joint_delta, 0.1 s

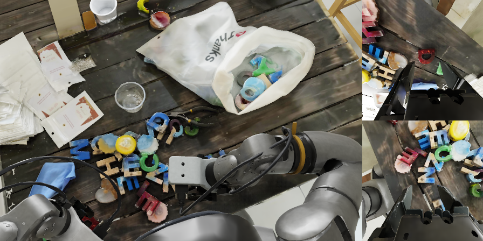R joints -34 -51 43 -47 79 71 -18, 155 -36 41, 13 47 -87, 93 -37 -6, 52. L joints -90 97 -111 -36 9 -14 -61, 149 194 51, -9 -5 -99, -51 86 1, 51. Camera 84 4 701, 30 -11 -95, -34 -94 0

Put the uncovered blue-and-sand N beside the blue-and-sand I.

R493502498505501499505501 L491508504498483489483500
